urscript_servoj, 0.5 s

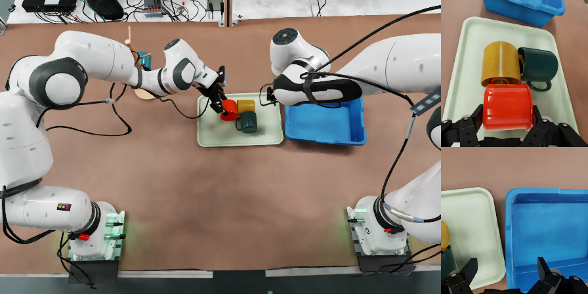R joints 47 13 -7 -123 -8 126 53, 417 -218 134, -3 -22 -98, -12 -97 22, 89. L joints -7 43 -36 -108 -20 148 71, 451 22 59, -25 -53 -81, -96 5 26, 71. Camera -116 36 1043, 37 1 -93, -2 -100 -2
servoj([0.8183, 0.2205, -0.1227, -2.1423, -0.1389, 2.1984, 0.9224]) # right
rq_move(0) # right
servoj([-0.1177, 0.7509, -0.6370, -1.8763, -0.3501, 2.5883, 1.2445]) # left
rq_move(53) # left

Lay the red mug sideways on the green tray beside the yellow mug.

servoj([-0.1245, 0.7499, -0.6290, -1.8745, -0.3399, 2.5852, 1.2357]) # left
rq_move(1) # left
